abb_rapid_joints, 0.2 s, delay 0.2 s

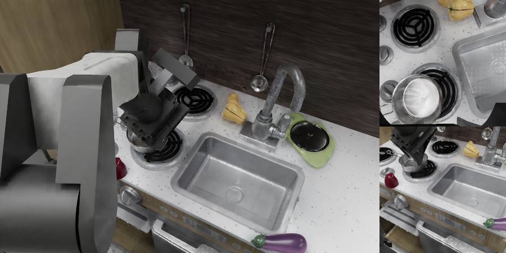R joints 27 92 62 -35 15 41, 316 139 151, 48 -5 -87, -28 -95 -10, 49. Camera -24 -131 672, 59 31 -75, 47 -88 0
MoveAbsJ [26.6,91.9,61.9,-34.8,15.4,41.1], vmax, fine, tool0;
g_MoveTo 49.5;

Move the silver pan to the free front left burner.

MoveAbsJ [24.4,98.3,60.1,-25.4,14.2,38.5], vmax, fine, tool0;
g_MoveTo 47.6;
